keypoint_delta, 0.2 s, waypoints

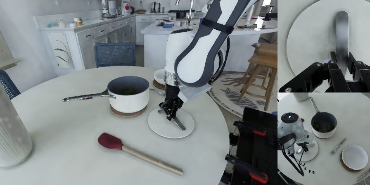R 132 414 488, 0 100 0, -81 0 -58, 22. Camera 445, -1 51 86, 100 2 0

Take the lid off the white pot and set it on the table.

R498498501486500488514500509
